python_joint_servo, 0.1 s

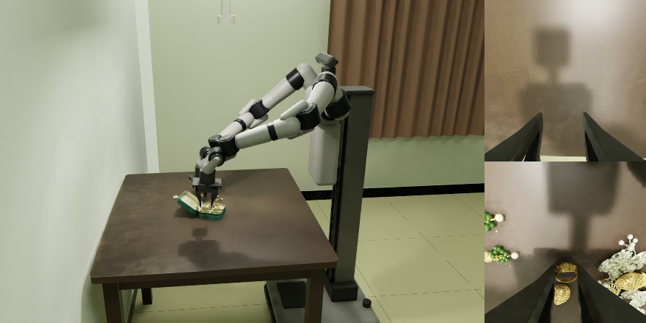R joints -49 3 -62 -58 -30 25 -71, 524 4 21, 0 0 -100, 95 32 0, 19. L joints -60 53 -62 -74 -6 7 -66, 513 338 134, 7 -3 -100, -100 3 -7, 34. Camera 531 1799 831, -10 -93 -34, -99 10 0
right.servo_j([-0.851, 0.060, -1.080, -1.018, -0.526, 0.431, -1.239])
right.gripper.move(0.019)
left.servo_j([-1.052, 0.923, -1.085, -1.296, -0.098, 0.127, -1.155])
left.gripper.move(0.034)

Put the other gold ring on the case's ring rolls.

right.servo_j([-0.892, 0.090, -1.096, -1.072, -0.505, 0.459, -1.267])
right.gripper.move(0.013)
left.gripper.move(0.035)
